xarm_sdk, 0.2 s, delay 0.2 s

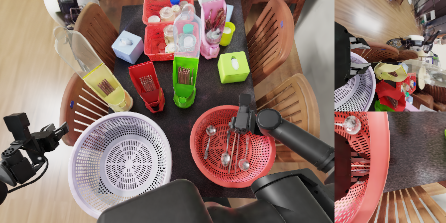R 251 -381 20, -2 -14 -99, -55 -82 13, 30. L 452 323 301, 68 -18 -71, -26 -97 0, 47. Camera 131 -68 937, 34 -2 -94, -32 -94 -10
right.set_servo_cartesian([251.3, -381.2, 20.4, 172.6, -3.3, -33.5])
right.set_gripper_position(238)
left.set_servo_cartesian([451.8, 323.3, 300.7, 179.7, -45.1, -14.6])
left.set_gripper_position(377)

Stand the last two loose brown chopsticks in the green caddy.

right.set_servo_cartesian([253.1, -377.1, 18.6, 172.2, -3.0, -33.5])
right.set_gripper_position(0)
left.set_servo_cartesian([451.8, 323.5, 300.7, 179.7, -45.2, -14.6])
left.set_gripper_position(370)
